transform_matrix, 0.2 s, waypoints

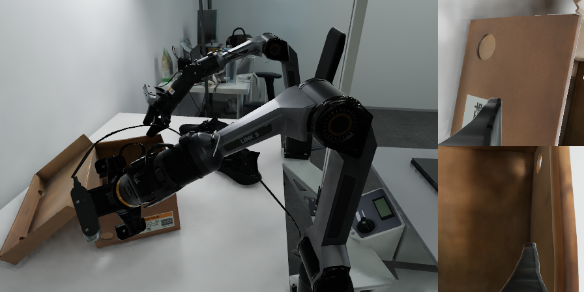R 484 -133 156, 61 25 -75, 49 -86 11, 66. L 406 248 177, 62 -47 -63, 42 -48 77, 100. Camera 121 661 552, 14 -86 -48, -99 -16 0
right matrix: 0.618 0.490 0.615 0.484 0.436 -0.865 0.250 -0.133 0.654 0.114 -0.748 0.156; gripper: 0.066
left matrix: 0.659 0.422 0.622 0.406 0.745 -0.477 -0.466 0.248 0.100 0.771 -0.629 0.177; gripper: 0.100

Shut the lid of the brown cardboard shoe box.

right matrix: 0.620 0.488 0.614 0.493 0.434 -0.865 0.250 -0.127 0.654 0.112 -0.749 0.140; gripper: 0.051
left matrix: 0.634 0.444 0.633 0.430 0.772 -0.402 -0.492 0.253 0.036 0.801 -0.598 0.170
